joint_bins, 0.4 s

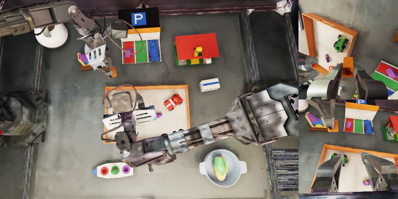R joints 15 40 -21 -54 87 105, 40 48 125, 83 6 -56, 14 -99 10, 40. L joints 36 7 19 -30 68 34, 133 116 120, -38 -31 -87, 87 20 -46, 19. Camera -108 -17 725, 22 1 -98, -4 -100 -2

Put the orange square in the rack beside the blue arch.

123 123 131 140 127 108 162 131 116 138 144 117 120 31
